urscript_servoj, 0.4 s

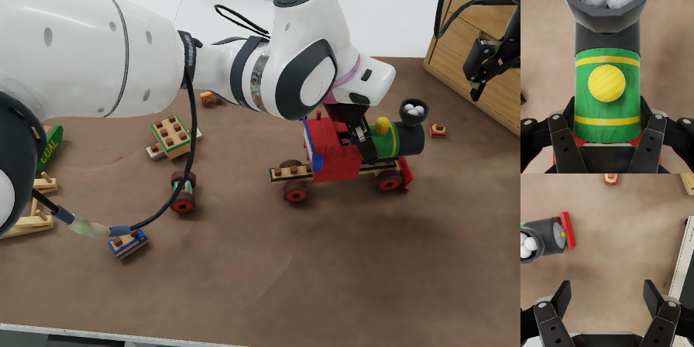R joints -44 -11 46 -113 5 105 0, 519 -322 251, 0 -1 -100, 5 -100 1, 80. L joints -21 27 -26 -99 -8 142 42, 527 -134 114, 7 -40 -91, -98 -22 2, 67. Camera -7 -2 703, 61 9 -79, 9 -100 -4
servoj([-0.7685, -0.1969, 0.8071, -1.9809, 0.0934, 1.8368, -0.0013]) # right
rq_move(22) # right
servoj([-0.3739, 0.4660, -0.4606, -1.7342, -0.1399, 2.4831, 0.7306]) # left
rq_move(60) # left

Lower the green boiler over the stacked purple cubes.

rq_move(23) # right
servoj([-0.3894, 0.4961, -0.4548, -1.7335, -0.1203, 2.5399, 0.7442]) # left
rq_move(178) # left
